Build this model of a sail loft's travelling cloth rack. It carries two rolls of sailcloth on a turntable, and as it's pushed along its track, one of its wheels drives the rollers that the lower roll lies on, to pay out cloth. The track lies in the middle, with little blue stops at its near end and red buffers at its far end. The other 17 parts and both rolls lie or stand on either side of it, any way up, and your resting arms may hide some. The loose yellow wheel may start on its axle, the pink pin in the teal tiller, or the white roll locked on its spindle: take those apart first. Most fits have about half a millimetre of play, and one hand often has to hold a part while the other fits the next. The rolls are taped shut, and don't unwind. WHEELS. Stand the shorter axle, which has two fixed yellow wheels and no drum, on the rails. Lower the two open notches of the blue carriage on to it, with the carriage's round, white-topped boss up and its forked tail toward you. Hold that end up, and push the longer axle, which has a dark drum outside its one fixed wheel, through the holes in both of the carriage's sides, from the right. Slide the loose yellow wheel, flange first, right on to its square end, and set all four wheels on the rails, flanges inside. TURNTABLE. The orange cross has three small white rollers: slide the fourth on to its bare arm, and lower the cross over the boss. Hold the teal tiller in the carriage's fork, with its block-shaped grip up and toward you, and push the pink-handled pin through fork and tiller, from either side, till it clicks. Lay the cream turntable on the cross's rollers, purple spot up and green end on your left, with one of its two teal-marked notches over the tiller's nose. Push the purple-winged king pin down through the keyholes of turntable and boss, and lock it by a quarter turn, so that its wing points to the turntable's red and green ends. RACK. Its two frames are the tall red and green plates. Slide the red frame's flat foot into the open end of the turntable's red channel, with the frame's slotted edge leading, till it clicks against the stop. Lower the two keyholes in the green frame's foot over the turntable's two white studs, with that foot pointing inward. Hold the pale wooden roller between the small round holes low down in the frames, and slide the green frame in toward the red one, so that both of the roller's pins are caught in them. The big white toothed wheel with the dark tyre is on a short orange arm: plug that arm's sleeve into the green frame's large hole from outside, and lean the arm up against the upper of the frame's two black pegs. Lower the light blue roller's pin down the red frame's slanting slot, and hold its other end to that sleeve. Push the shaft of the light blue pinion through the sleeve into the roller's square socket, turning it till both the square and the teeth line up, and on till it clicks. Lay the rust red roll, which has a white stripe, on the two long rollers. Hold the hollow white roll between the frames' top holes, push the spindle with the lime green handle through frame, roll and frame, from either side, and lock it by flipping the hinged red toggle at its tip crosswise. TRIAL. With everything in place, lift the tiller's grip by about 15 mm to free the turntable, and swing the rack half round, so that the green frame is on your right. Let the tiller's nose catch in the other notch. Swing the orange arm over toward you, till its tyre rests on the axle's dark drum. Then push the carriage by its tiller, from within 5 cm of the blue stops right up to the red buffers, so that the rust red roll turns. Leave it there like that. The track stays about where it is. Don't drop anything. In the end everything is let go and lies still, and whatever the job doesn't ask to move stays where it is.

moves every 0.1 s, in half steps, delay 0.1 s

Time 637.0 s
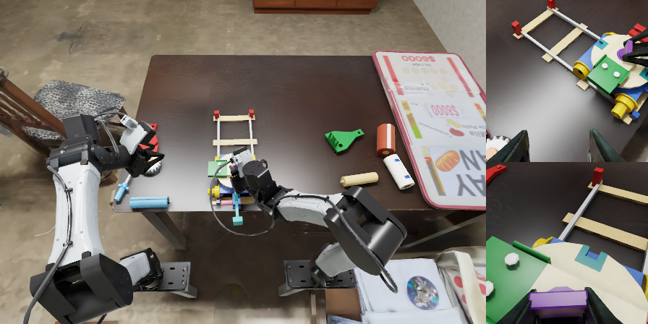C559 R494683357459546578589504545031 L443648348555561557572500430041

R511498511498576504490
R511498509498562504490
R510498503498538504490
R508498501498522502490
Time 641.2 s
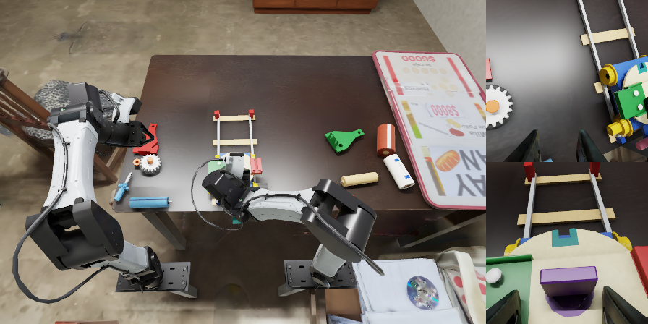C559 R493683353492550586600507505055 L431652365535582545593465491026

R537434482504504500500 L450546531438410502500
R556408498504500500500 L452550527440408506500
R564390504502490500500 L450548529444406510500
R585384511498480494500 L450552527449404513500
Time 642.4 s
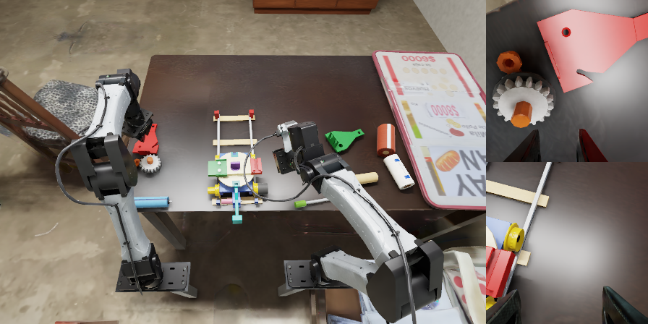C559 R539665357478578558593498538055 L414683383487599502525502597026

R557430454508422524500 L469548510494452536500
R535420456520432529500 L474522506498470528500
R521414459530440528500 L478512503497482522500
R502426468532452524500 L482512503495490518500
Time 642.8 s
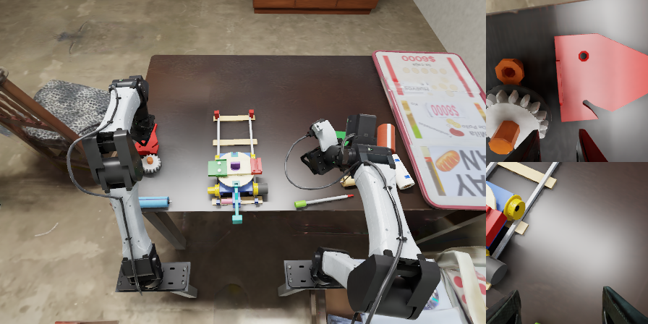C559 R553657352456574551581509558055 L412688383479598497507504600026

R492438476529462518500 L486514503495494516500
R487454487523472513500 L488514501493496514500
R486462495518480507500 L488514499493498514500
R490468501514486503500 L490512497493500512500
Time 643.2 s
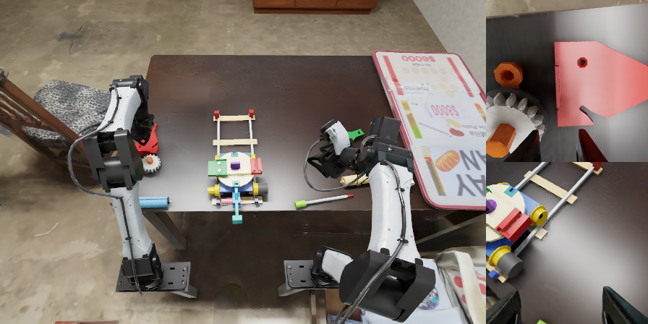C559 R552652348444567549572510568055 L411689384476597497504504600026

R494472502512492501500 L492506495495500510500
R496474504512494501500 L494500494496500506500
R498474504512496501500 L496498494
R498478504510496499500 L498500496
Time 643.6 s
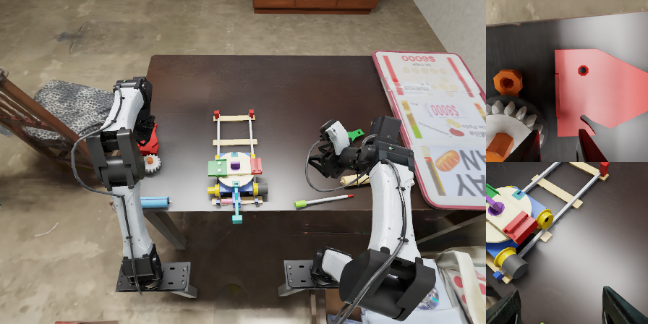C559 R551651348442565549570510570055 L410689384471596495504506600026

R500482502508498499500 L500500496
R500490500 L502500496
R502496498 L502500494
L502500494
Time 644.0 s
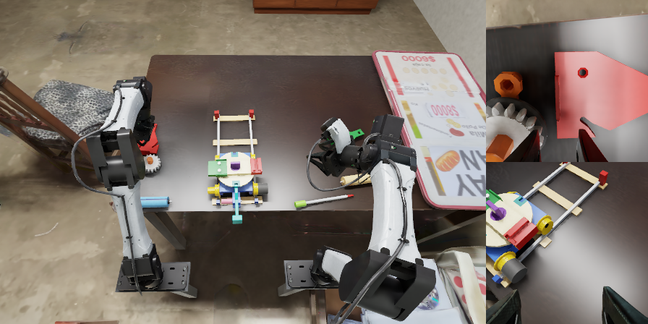C559 R552649349441564550569508572055 L410689384471596495504506600026

L502500496
hold
hold
hold
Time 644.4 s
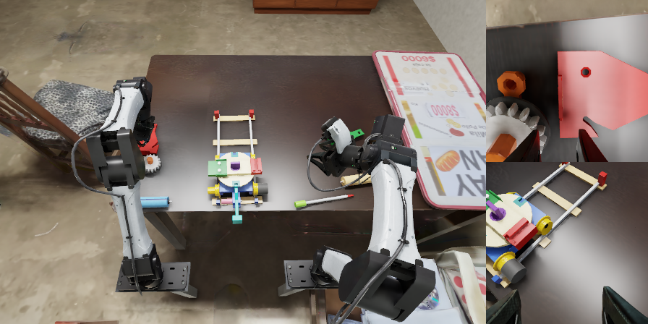C559 R552649349442563551570507572055 L410689384471596494504507600026

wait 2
L496512500
L490526499
L486540499
L486552499
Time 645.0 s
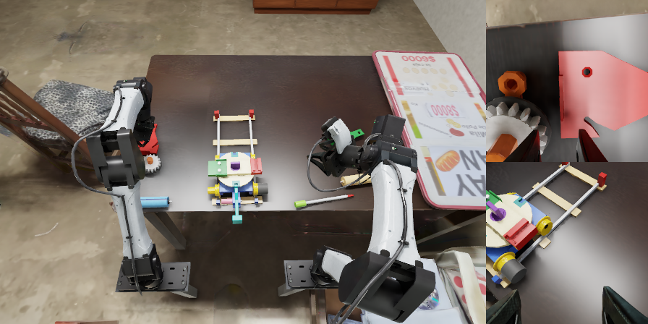C559 R552649349442563551570507572055 L410691383471596493504508600026

L486550505
L485544509506500500500
L483536511508500499500
L483532511508500499500
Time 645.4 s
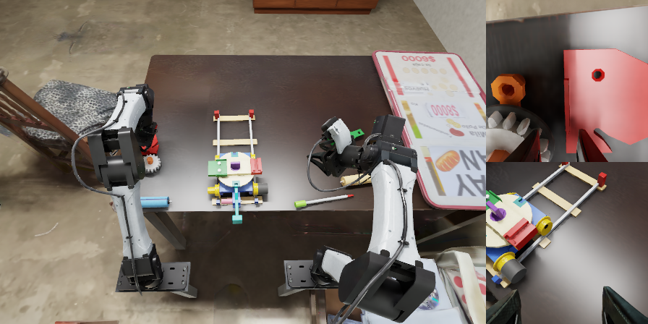C559 R552649349442563551570507572055 L409697382471596492504509600026

L483532509506500500500
L487524509
L486526507
L486530503
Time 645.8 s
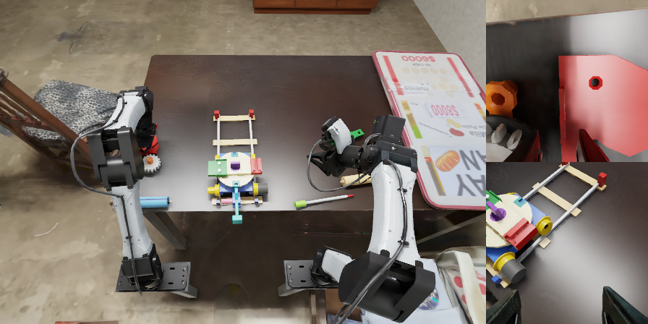C559 R552649349442563551570507572055 L409698383471596494504507600026

L486532501
L486526503
L488522503
L490518503
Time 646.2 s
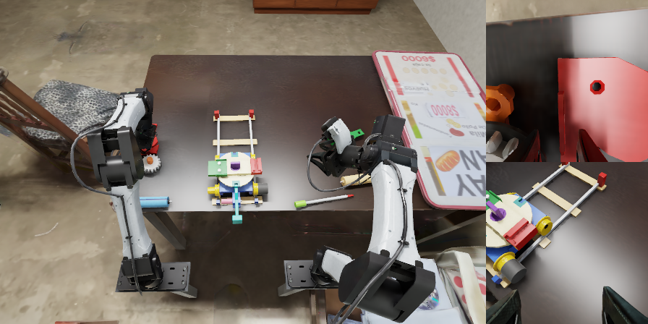C559 R552649349442563551570507572055 L408700383471596494504508600026

L490518503
L490516503
L490516503
L492514501
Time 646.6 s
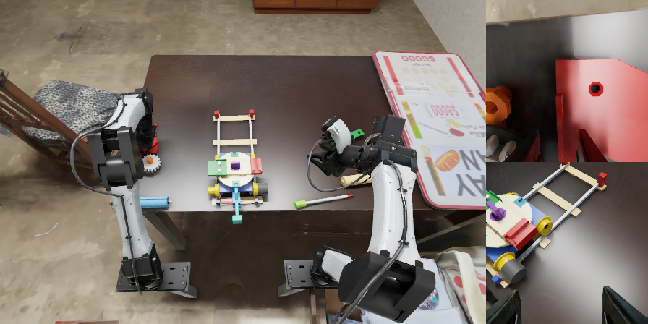C559 R552649349442563551570507572055 L407701383471596494504507600026

L496510502
L500504502
hold
hold
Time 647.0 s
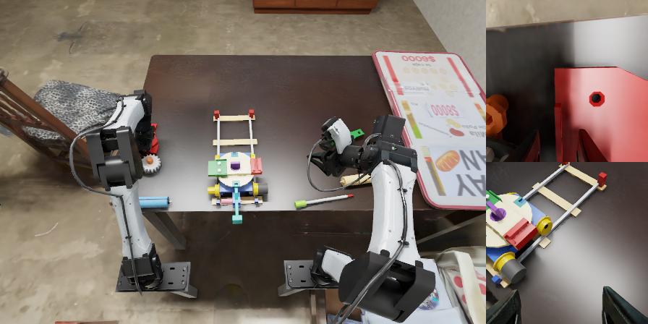C559 R552649349442563551570507572055 L407702383471596495504506600026

hold
hold
R488504499506494498486 L502500498500500498474
R478506497514490497486 L502500500500500498474
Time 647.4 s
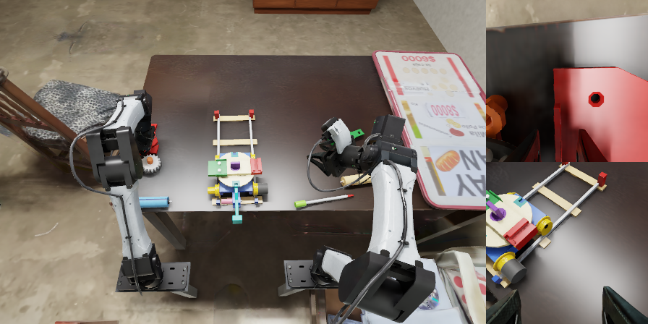C559 R552649348441563550570507571050 L407702383471596495504506600009

R452510495536476494492 L502500500500500498491
R432508498556464490500
R414504502573452487500
R410496508583448487500
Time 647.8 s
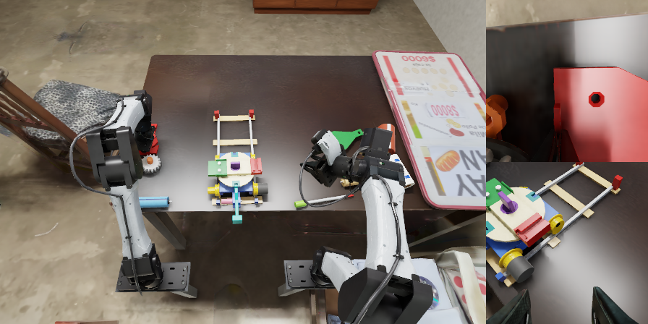C559 R543656344437559550560496580042 L407702383471596495504507600003

R409490514589446486500 L500482500
R407486514593446488500 L500466502500500500498
R407482514595446488500 L504440502500502500498
R407478512598448490500 L508414501500504500498
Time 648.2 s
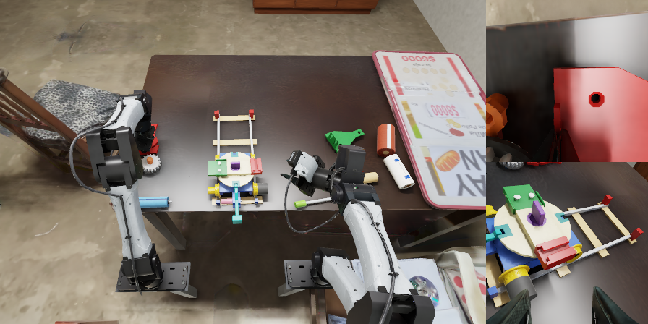C559 R528663341425546548535466587042 L407701383472596495504507600003

R406472510600448490500 L522406497500518498498
R404472506602448491500 L539408487498530496498
R404478504600448492500 L562416474495552490498
R404480500600448494500 L587404474499570486498
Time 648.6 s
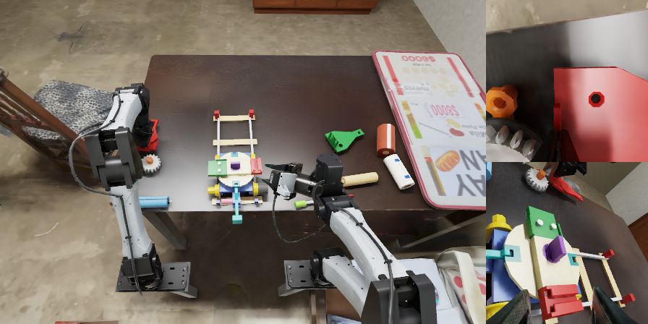C559 R513666339415533540509434574042 L409695383475597494514510598003

R404478498600448496500 L602398471503584484498
R403478494602448495500 L608404465505592484498
R411478492596452498500 L605418457505596484498
R419480491590456500500 L601428457507598484498
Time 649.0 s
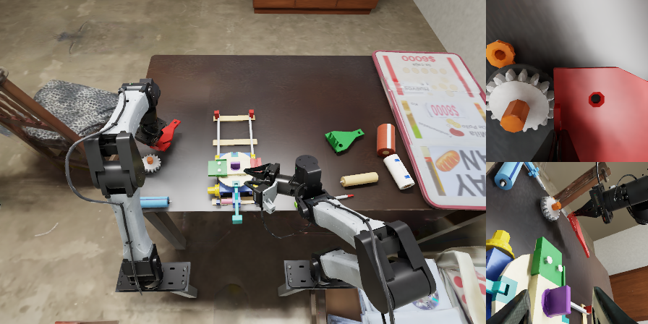C559 R499671337407526526489412546042 L425686378483599501554508584003

R440474496574466503500 L600430462511598483498
R452468501560474504500 L598430464515600481498
R466456508547484507500 L598432462521600481498
R475458512535490508500 L598434460523600481498
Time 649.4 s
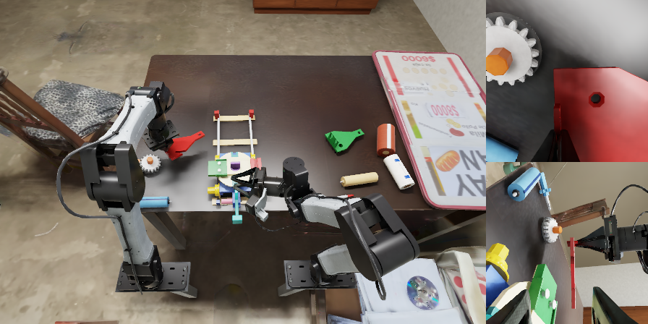C559 R493672335404522518482404522042 L439681370494600505587503550003

R483468511524494506500 L593438458525598482498
R485474511516496505500 L590440458527596482498
R485474509514496505500 L585444456527594482498
R485476509512496505500 L581446453529592482498
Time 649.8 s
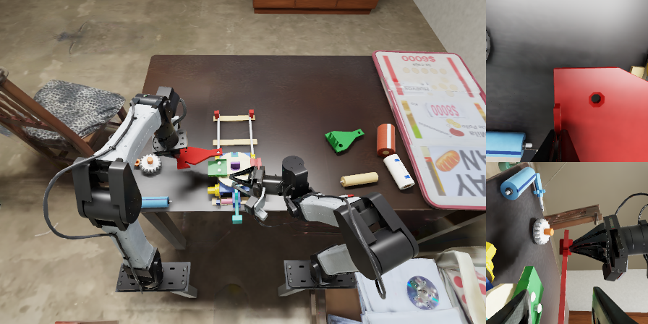C559 R492670335404520518483403516042 L451676360505600508600494506003

R489478509510498505500 L579448453531590482498
R492486506508498503500 L577452451531588480498
R496494502 L571454453531582480498
L567458456531578480498
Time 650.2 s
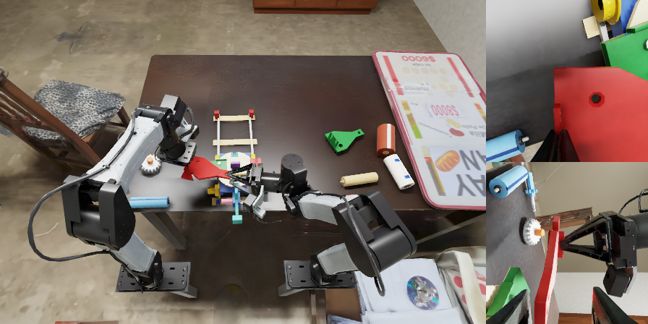C559 R490668336403517518485402511042 L460673350516598510593488465003

L556462466529564482498
L547464477527550484498
L536466492523532486498
L528468500519520489498
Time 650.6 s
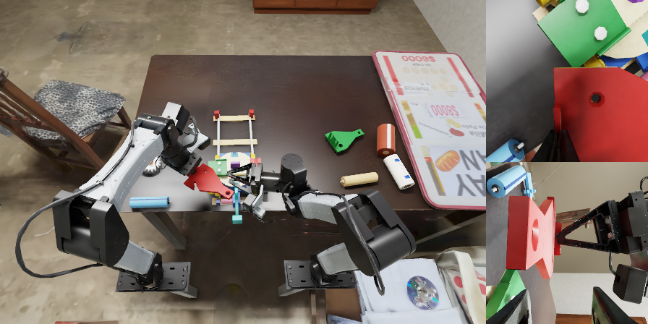C559 R490667336403517518485402510042 L465672344523597511580487442003

L524468504517512489498
L522468505515508489498
L522468505515506489498
L520468503513506489498
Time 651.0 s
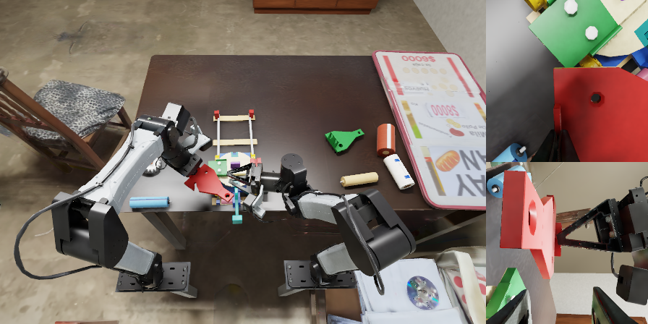C559 R490668336403517518485402510042 L466672345525596512578487439003

L518472503511504491498
L512482503508502494498
L506492504
L502496504
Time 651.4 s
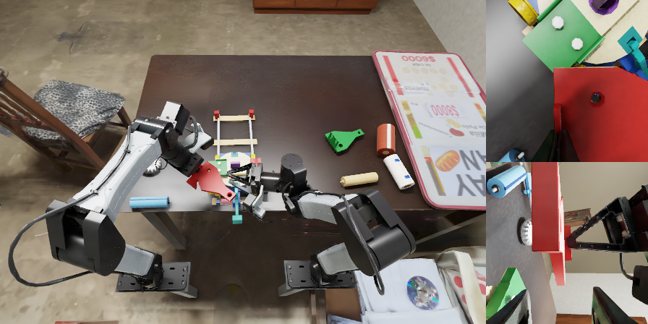C559 R490668336403517518485402510042 L468668344529595516576487437003

hold
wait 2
R488502501
R476502502
R464502506
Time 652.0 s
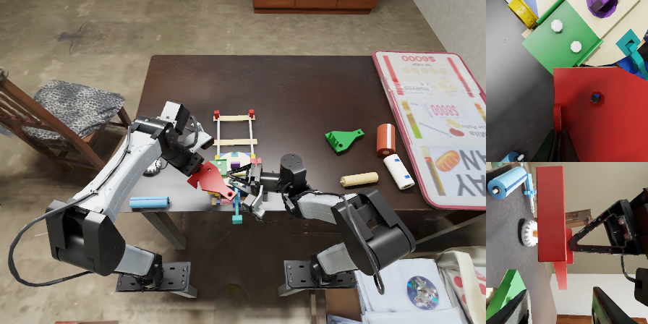C559 R488669335403518515484402511042 L468668345529594516576487437003

R467498514500506500500
R477494519500510502500
R483494521500512502500
R485494523500512502500
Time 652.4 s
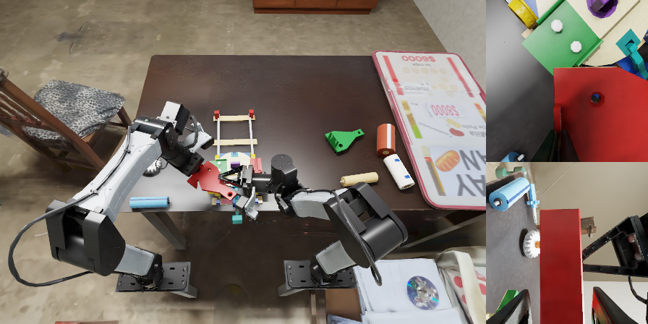C559 R484669335403518513483402511042 L468668345529594516576487437003

R483494523500510502500
R485492521500510502500
R487492521500510502500
R485494519500510502500
